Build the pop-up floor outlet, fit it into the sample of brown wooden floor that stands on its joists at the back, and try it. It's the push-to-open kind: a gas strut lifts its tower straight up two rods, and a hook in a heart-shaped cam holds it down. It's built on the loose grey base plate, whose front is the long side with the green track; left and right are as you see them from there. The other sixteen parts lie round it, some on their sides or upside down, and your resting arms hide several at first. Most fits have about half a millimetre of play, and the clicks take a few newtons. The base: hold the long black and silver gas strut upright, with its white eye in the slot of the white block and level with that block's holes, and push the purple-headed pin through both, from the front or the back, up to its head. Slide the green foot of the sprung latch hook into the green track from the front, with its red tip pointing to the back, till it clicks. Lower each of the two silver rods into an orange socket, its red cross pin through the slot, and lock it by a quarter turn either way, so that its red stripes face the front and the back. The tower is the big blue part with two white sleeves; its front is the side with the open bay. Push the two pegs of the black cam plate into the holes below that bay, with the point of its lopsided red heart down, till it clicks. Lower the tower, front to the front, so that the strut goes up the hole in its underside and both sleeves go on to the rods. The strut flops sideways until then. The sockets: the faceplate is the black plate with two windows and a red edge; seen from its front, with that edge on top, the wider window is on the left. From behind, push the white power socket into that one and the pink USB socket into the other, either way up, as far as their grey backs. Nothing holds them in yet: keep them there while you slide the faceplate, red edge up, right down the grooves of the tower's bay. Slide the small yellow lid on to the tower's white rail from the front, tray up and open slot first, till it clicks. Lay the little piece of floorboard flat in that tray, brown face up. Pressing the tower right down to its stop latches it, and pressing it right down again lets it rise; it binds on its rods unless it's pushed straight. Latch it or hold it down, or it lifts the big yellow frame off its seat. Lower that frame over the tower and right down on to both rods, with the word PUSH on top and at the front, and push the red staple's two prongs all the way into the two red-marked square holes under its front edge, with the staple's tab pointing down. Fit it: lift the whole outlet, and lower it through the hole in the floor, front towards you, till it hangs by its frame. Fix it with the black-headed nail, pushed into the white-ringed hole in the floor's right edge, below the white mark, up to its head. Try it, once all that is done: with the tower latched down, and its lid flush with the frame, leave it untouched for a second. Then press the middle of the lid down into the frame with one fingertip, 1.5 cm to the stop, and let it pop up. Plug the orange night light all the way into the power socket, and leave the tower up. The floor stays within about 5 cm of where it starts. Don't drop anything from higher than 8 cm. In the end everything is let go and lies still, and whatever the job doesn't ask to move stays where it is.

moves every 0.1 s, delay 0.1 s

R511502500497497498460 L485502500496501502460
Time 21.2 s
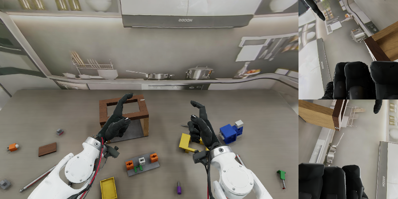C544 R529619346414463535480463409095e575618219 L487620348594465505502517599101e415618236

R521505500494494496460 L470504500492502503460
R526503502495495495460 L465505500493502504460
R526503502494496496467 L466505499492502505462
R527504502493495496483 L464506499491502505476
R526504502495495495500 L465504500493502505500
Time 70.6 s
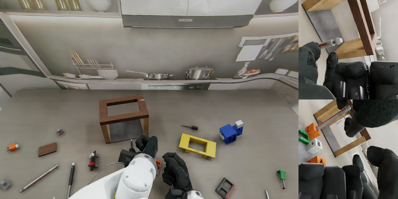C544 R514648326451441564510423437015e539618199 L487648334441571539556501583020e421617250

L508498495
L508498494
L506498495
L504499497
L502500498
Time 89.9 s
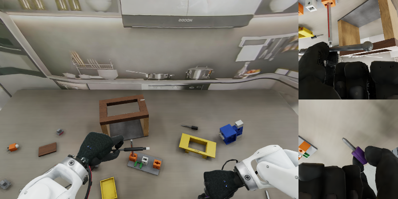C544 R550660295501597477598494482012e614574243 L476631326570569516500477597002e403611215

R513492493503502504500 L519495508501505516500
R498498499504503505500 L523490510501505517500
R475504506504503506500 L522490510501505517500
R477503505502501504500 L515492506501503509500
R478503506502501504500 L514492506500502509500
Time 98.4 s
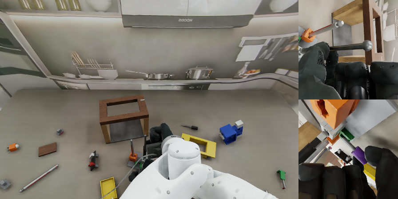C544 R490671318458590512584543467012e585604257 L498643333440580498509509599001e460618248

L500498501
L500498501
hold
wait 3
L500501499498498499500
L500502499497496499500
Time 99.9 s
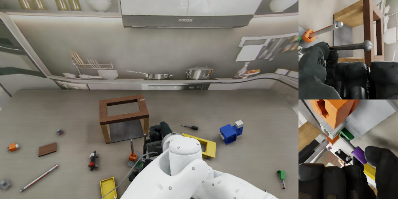C544 R490671318458590512584543467012e585604257 L497643333441580494505511599001e462617249

L500504500
L500504500
L500503500
L499502500
L499502500
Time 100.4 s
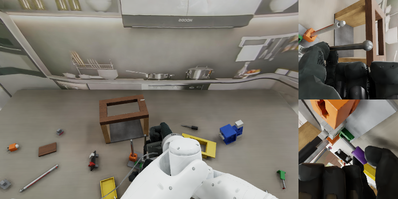C544 R490671318458590512584543467012e585604257 L497644333441580494505511599001e462617249

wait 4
R500499501501499501500 L500503499
R500499502501498502500 L501505499
R501499504 L500506500500499501500
R501499504 L500507500
R500499502 L501503500
hold
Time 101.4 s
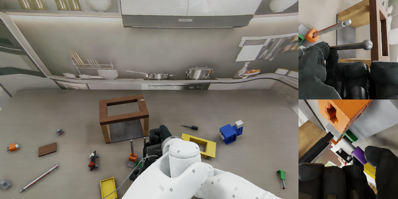C544 R490671319457589512584545469012e584604258 L497647333440580493504511599000e462617249

L501498501
L501498501
L501498501
L501498501
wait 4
R501500502
R501500504501500500500
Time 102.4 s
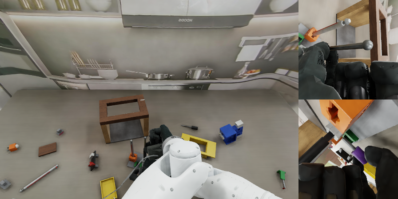C544 R490671320457589512584545469012e584604258 L498647333440580494504511599000e462617249

R501500504
R501500504
R501501504
R502501505
R502500505
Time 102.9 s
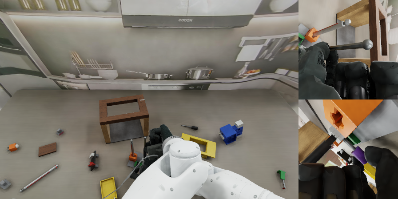C544 R490671321456589513584545470012e583604259 L498647333440580494504511599000e462617249

R502499505
R501498505
R501498505
R501499505
R501500505
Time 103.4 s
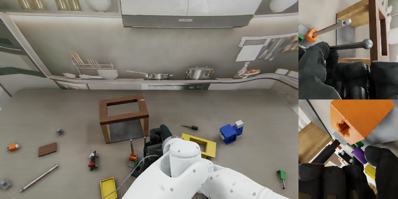C544 R491671323457589513584545470012e583604260 L498647333440580494504511599000e462617249

R501500503
R501500502
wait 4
R500499501500500500500
R499499502499499500500
R499500503
R500500503
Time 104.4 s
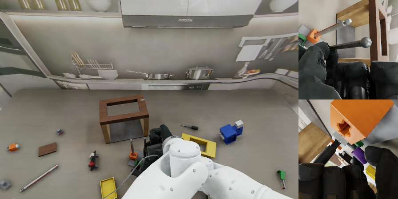C544 R491671324456589512584545470011e582604260 L497647333440580494504511599000e462617249

R500500502
R500499501
R499499502
R499499502
hold
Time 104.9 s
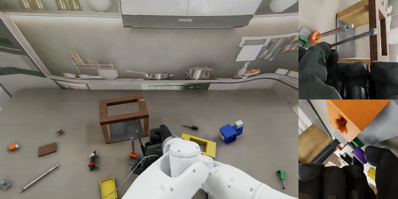C544 R492671326457589512584545470011e581603261 L497647333440580494504511599000e462617249

R498499499
R498499498
R498499498
R499500498
R499500499
hold
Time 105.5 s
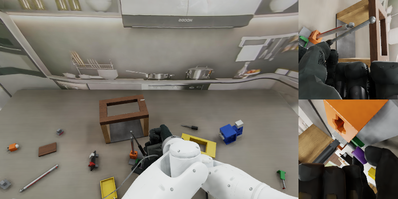C544 R491671326456589512584545470011e581603262 L497647333440580494504511599000e462617249

hold
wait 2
L500489500500500500538
L500477500500500500538
L502461501500502494519
L501450502500505489500
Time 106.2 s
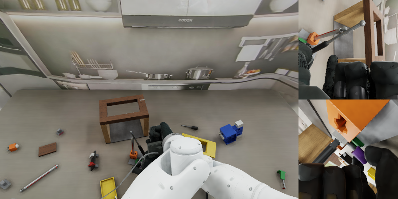C544 R491671326457589512584545470011e581603261 L498639333441581494506512599036e463617249

L498446502501506485500
L497448501501507482500
L496448501501507482500
L496448502501507482500
L497448502501507482500
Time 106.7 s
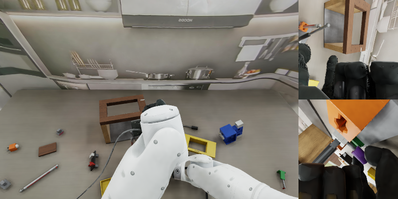C544 R491671326457589512584545470011e581603262 L498613333467594501524508597036e466615249

L496448502501507482500e511490516
L495453503502506481500e509489517
L489456506503503482500
L491464504502502481500
L491470504503502481500
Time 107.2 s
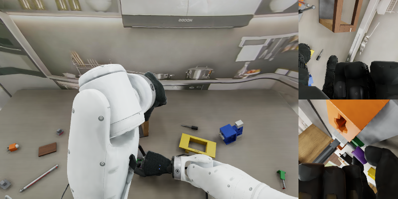C544 R491671326456589512584545470011e581603262 L497591334501600506536494593036e472611252

L493483503502500489500
L494494502501498497500
hold
hold
hold
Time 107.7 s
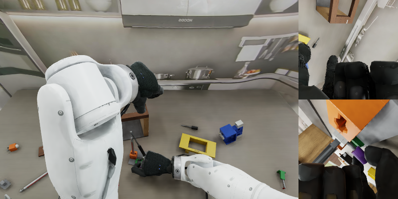C544 R491671326456589512584545470011e581603262 L495587335510599508536489593036e469611255

L497495501499500496500
L495490501499501492500
L493487502499501491500e435508535
L492487502498501491500e427509538
L478492509500497493500e450504520
L482492508499496485500
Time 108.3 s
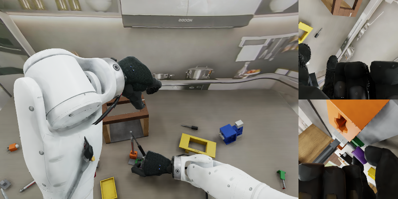C544 R491671326456589512584545470011e581603262 L493581335529596505535485592036e455613261

L482503507495494484500
L482514506492493484500e480510488
L485525505490494488500e475511485
L482537506489494494500
L487536504489496494500
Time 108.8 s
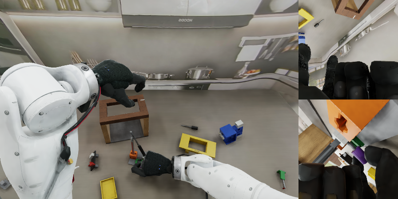C544 R491671326456589512584545470011e581603262 L485588338551586498522489597036e447617257

L490536502490498495500e485508483
L491537502492498495500e482508482
L490541502492498496500
L494528500494499498500
L495528500495500498500
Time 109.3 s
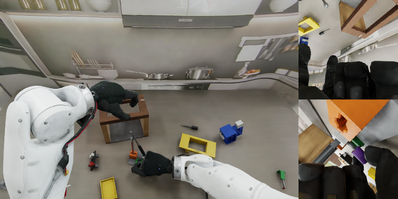C544 R491671326456589512584545470011e581603262 L482604339558581489518501598036e442620249

L495532502496500496500
L493541501494499496500
L495528499495500498500e491503490
L496519499497500499500e491502493
L498514500
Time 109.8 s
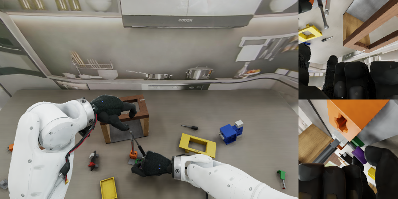C544 R491671326456589512584545470011e581603262 L480616340563576485519504598037e441622243

L499518499
L499518499498500499500
L498517499
L497517499499500499500
L498517500499500499500
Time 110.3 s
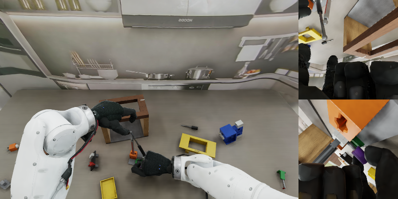C544 R491671326456589512584545470011e581603262 L480623340564575484519505598037e440623240

L498518499
L497526499498500498500
L497536499498500496500
L496542499498500497500
L497528498
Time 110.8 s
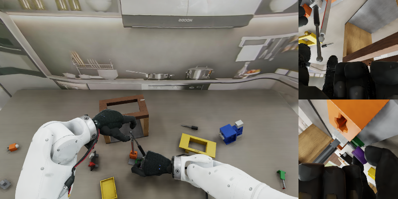C544 R491671326456589512584545470011e581603262 L480636341568571483520505598037e438623236

L497527498498501498500e489500496
L498533500499501497500e487500497
L497540497497501498500
L498528497
L498522498498500499500
